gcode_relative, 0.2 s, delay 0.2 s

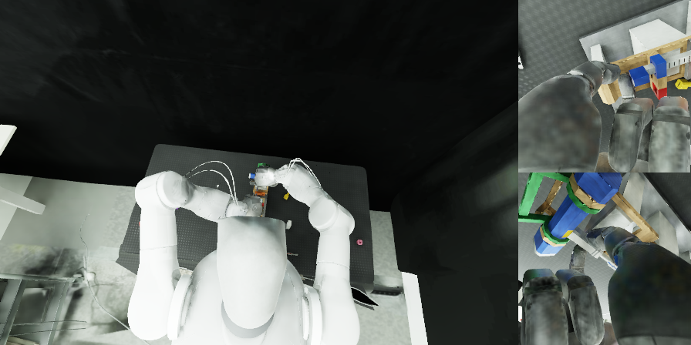R 530 15 112, 28 25 -93, -8 -96 -28, 9, tips -38 -88 191, -36 -102 191, -21 -77 97, -3 -80 91, 17 -87 79. L 381 26 110, 26 11 -96, 45 -89 2, 3, tips -39 94 187, -38 102 188, -20 80 100, 0 82 92, 19 85 84. Camera 52 -12 1242, 43 2 -90, 10 -99 2

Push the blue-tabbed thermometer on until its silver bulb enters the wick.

T1 G91 G1 X0.0 Y0.0 Z0.0 A0.0 B0.0 C0.0 S0.0
T2 G91 G1 X2.9 Y-0.2 Z0.0 A0.0 B0.0 C0.0 S3.6
